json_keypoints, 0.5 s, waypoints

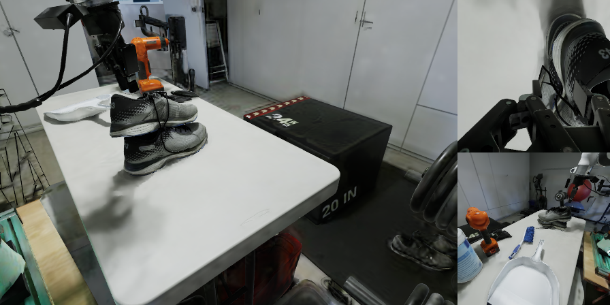R 386 -13 246, 13 -7 -99, -4 100 -8, 40. Camera 145 -606 436, 57 63 -53, 73 -68 -3
{"arm": {"points": [370.7, -4.3, 365.1, 387.6, -42.8, 248.8, 385.1, 16.5, 244.1]}}

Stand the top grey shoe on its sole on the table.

{"arm": {"points": [454.0, 96.6, 363.0, 443.3, 28.5, 260.2, 436.7, 85.3, 241.0]}}
